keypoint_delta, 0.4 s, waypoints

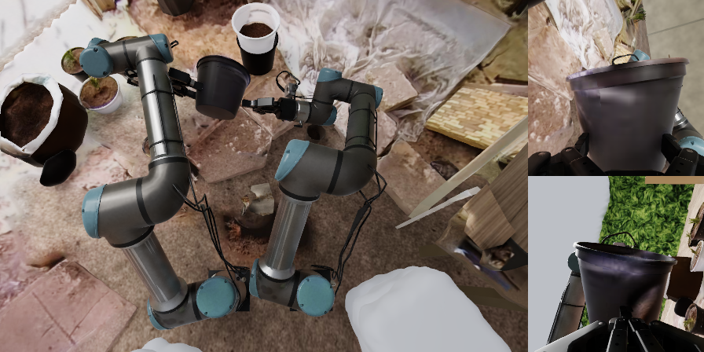R -69 896 521, -95 -31 -2, -31 92 22, 0. L -209 850 533, 90 39 -20, 35 -91 -22, 88. Camera 1160, -1 96 29, 100 1 0

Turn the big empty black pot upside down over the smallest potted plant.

R492499494502493503499501504 L497496496502498505501499500
